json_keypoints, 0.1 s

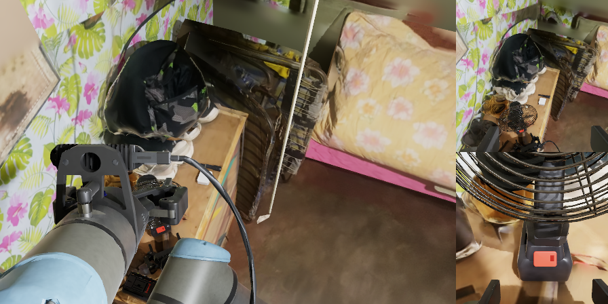R 389 190 51, 74 50 -45, 56 -83 0, 88. L 217 79 814, 70 13 -70, 18 -98 0, 87. Camera -9 -90 1313, 51 9 -85, 18 -98 0
{"right": {"points": [299.7, 129.3, 104.3, 358.4, 234.1, 50.8, 418.6, 144.9, 50.3]}, "left": {"points": [133.5, 63.4, 899.0, 226.7, 26.0, 814.3, 207.8, 131.5, 814.7]}}

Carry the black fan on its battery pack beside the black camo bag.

{"right": {"points": [307.1, 136.2, 99.4, 368.8, 239.7, 46.7, 426.7, 149.3, 46.4]}, "left": {"points": [133.5, 63.4, 898.8, 226.9, 26.0, 814.2, 207.9, 131.6, 814.6]}}
